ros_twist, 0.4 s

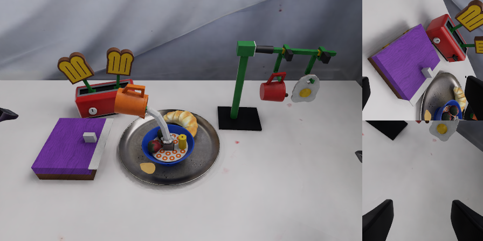R 270 -325 196, 76 -2 -65, 33 -85 42, 59. L 292 310 199, 76 -3 -64, 54 -51 67, 97. Camera 17 -5 497, 73 0 -68, -1 -100 -1

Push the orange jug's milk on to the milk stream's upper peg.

finished: true
